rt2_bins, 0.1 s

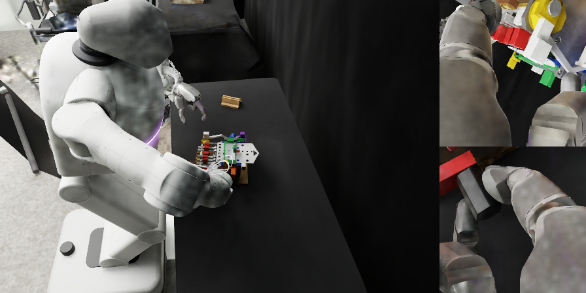R 320 -98 77, 39 82 -43, 85 -14 50, 14, tips -42 -84 194, -41 -105 195, -24 -78 97, -5 -82 91, 16 -87 80. L 269 208 131, 9 -63 -77, 98 -6 17, 67, tips -54 57 200, -52 136 200, -25 77 99, -5 79 94, 14 83 85. Camera 259 -829 1058, 8 68 -73, 99 -12 0

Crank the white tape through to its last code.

0 128 128 128 128 128 128 255 128 128 128 128 128 128 128 128 128 128 128 128 128 128 128 128 128 128 128 128 128 66 128 128 128 128 128 128 128 128 128 128 128 128 128 128 128
